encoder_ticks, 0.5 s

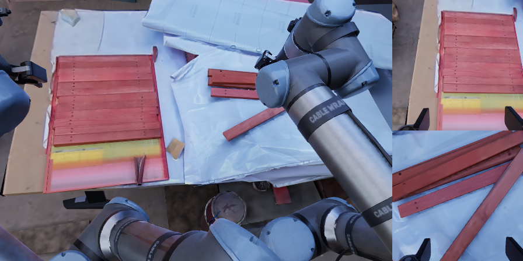R joints -77 -67 -116 -73 83 45, 414 -326 326, 27 -7 -96, -53 -84 -9, 88. L joints -43 -54 -111 -86 69 41, 374 312 428, 47 -2 -88, 2 -100 3, 87. Camera -73 47 908, 51 -17 -84, -17 -98 9
1168,1287,734,1213,2994,2556,88,1553,1438,788,1065,2839,2518,87

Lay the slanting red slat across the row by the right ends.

1093,1139,696,1267,3013,2889,88,1553,1438,788,1065,2839,2518,87
